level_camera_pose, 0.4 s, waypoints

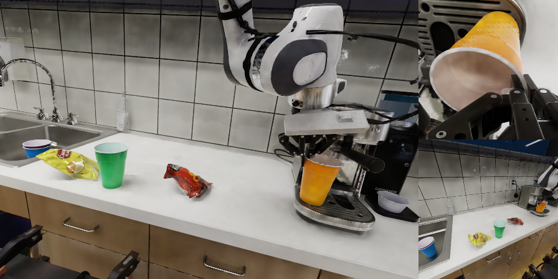R 267 179 495, 28 92 29, -95 21 23, 6. Camera 329, 3 28 96, 100 -10 0
R567545374528592529405521523006

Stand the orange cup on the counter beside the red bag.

R531542380527592529405520523000
